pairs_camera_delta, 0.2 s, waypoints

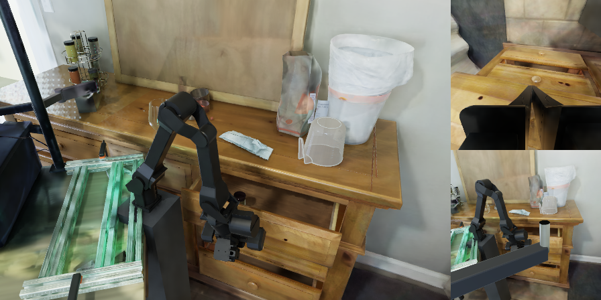R 47 286 943, 35 60 72, -89 -2 45, 0. Camera 591, 0 -83 -56

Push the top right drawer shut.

position x=+4 y=-5 z=+6 rotation rx=+0.1 ry=-0.1 rz=+0.0 grip=+1
